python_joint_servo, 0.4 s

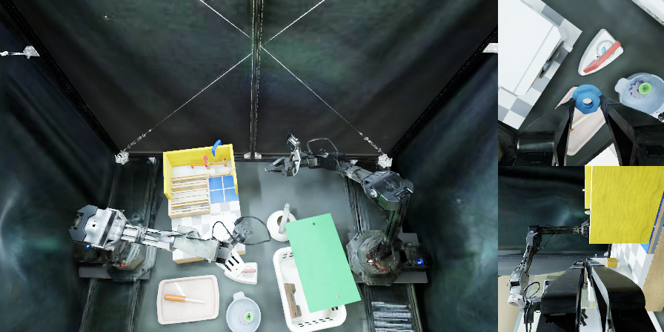R joints -59 20 23 106 75 -47, 279 -55 219, -17 99 1, 2 2 -100, 0. L joints -10 4 -4 8 83 -58, -45 78 235, 12 -14 -98, -69 -72 2, 25. Camera -218 11 1244, 44 0 -90, 2 -100 0
right.servo_j([-1.037, 0.352, 0.394, 1.857, 1.301, -0.814])
right.gripper.move(0.000)
left.servo_j([-0.170, 0.063, -0.063, 0.141, 1.450, -1.011])
left.gripper.move(0.025)

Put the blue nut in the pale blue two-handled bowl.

left.servo_j([-0.295, 0.139, -0.061, 0.135, 1.385, -0.960])
left.gripper.move(0.000)
